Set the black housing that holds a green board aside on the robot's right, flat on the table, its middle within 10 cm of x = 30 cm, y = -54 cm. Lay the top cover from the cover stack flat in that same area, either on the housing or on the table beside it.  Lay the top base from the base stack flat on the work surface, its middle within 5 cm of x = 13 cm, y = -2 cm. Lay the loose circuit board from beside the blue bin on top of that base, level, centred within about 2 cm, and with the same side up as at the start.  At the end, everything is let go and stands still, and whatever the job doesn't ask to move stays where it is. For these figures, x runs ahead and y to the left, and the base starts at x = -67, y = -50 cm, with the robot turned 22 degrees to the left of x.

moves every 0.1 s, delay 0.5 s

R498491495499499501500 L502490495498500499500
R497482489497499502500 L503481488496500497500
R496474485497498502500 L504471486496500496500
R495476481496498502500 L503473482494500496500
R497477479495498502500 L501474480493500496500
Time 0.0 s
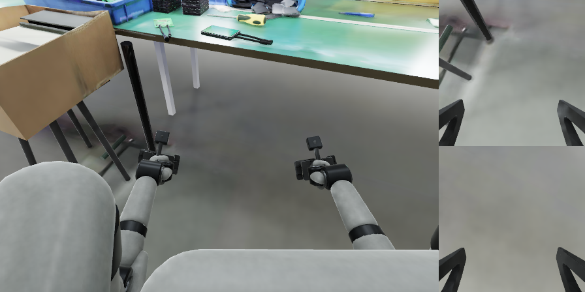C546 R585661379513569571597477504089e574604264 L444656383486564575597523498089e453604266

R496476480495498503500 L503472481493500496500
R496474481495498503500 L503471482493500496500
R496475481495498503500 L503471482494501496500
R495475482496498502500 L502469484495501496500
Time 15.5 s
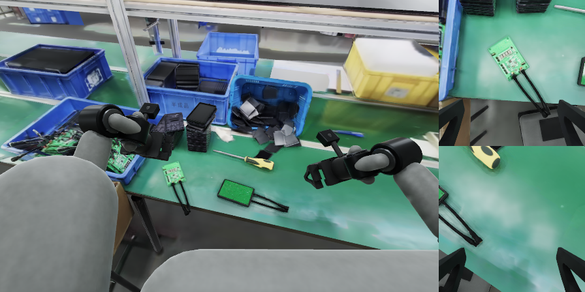C545 R575632349483587547594499535089e604588252 L452617360508586550599500483089e437593266

B518508496
B518508496
B517508497
B517508497
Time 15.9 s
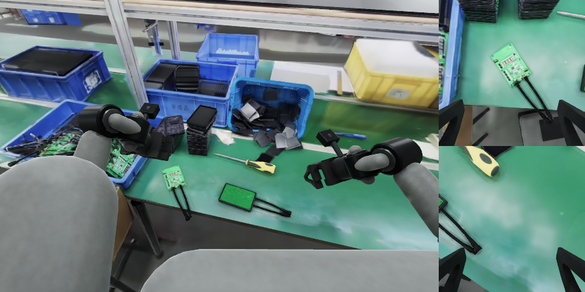C546 R578637352483587547593499536089e607594255 L454623361508586550599500484089e440598267

B517508497
B518508497
B518508497
B518508497
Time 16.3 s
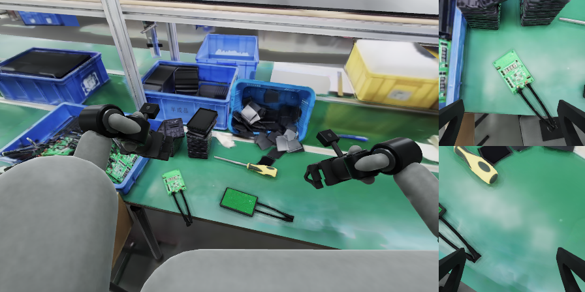C545 R578635351483587547593499536089e607591253 L455620360508586550599500484089e441596266

B518508497
B518508496
B518508496
B518508497
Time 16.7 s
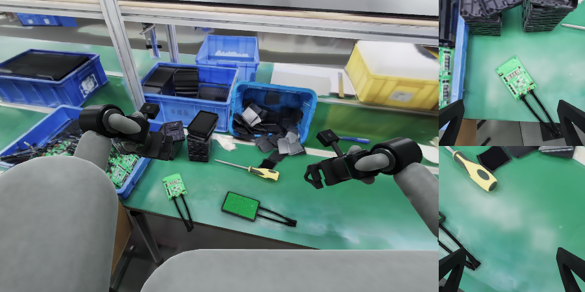C546 R575634351484587547594499535089e603590253 L452620361508586550598500483089e436595267

B518508497
B518508497
B518508497
B518508497
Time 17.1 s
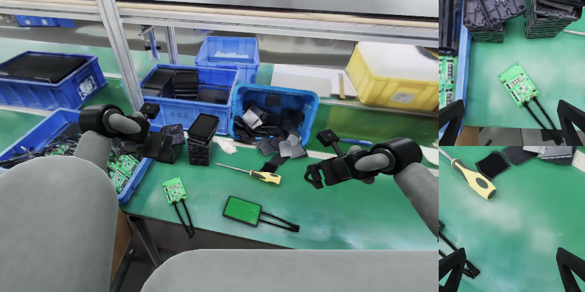C546 R577634352483587547593499536089e605591254 L453620361508586550599500483089e439595267

B518508496
B518508496
B518508497
B517508497
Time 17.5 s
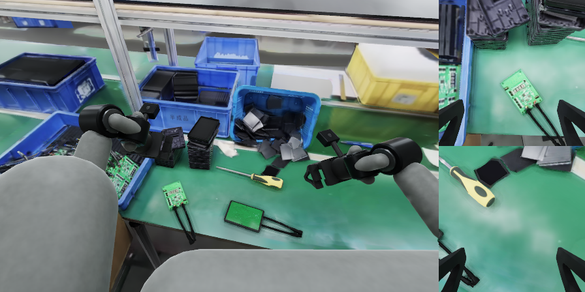C546 R576630347483587547593499536089e605586250 L453616357508586550599500484089e438591263

B517508497
B517507496
B518507496
B518508497
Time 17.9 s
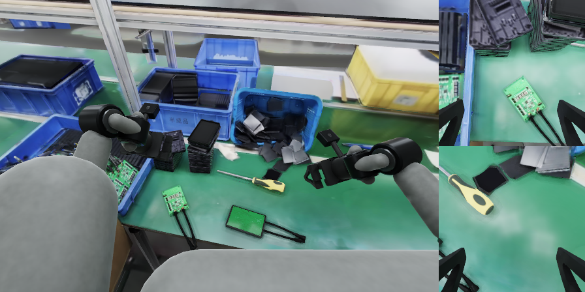C546 R576635349483587547593499536089e604591251 L453620359508586550599500483089e438596265

B518508497
B518508497
B518508497
B518508496
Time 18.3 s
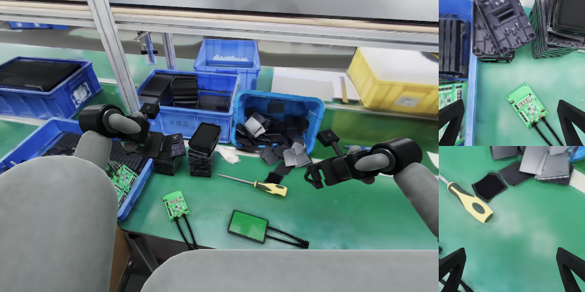C545 R574631353484587547594499535089e602588255 L451617364508586550598500483089e435592270

B518508496
B518508497
B518508497
B518508497
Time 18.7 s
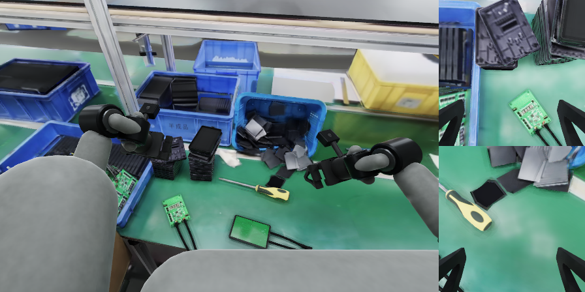C546 R576634357483587547593499537089e606590260 L453619365507586550599500484089e439595271

B517508497
B517508497
B517508496
B518508496
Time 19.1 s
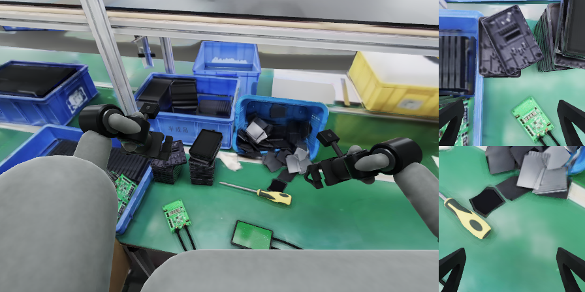C545 R576632352484587547594499535089e604589254 L453618363508586550598500483089e438593269

B518508497
B518508497
B518508497
B518508497
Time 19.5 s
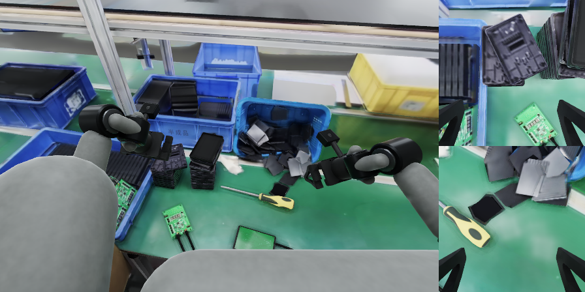C545 R575630348483587547593499536089e604586251 L452615358508586550599500483089e437591264

B513506497
B508504498
hold
hold
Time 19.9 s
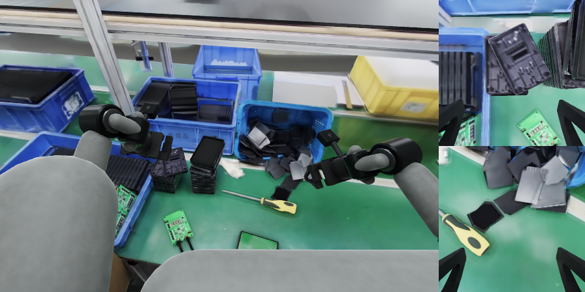C546 R579633352483587547593499536089e608589254 L456618361508586550599500483089e441594267

hold
hold
R498500498499499500500 L500500500499504501500
R496501496499498500500 L501501501498508501500
